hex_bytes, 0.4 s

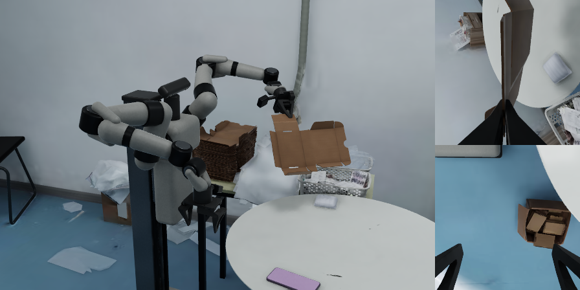R -47 740 1305, -2 100 4, 91 4 -41, 89. L 288 546 1834, 22 53 -82, -14 85 51, 2. Base. Camera 865, 0 34 94, 100 0 0

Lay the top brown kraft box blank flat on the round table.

800800800800800800030800800800800800800FFF8E98597BA
